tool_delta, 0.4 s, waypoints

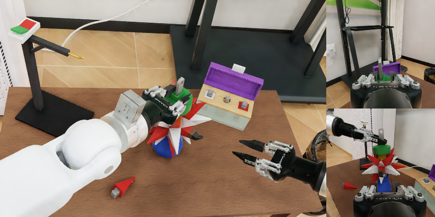R 295 674 425, -78 35 52, 55 0 83, 36. L 148 608 525, 61 26 75, 77 0 -63, 33. Camera 1130, 13 79 60, 99 -16 0

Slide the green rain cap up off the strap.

R500501500500500500499 L494501500500500500467
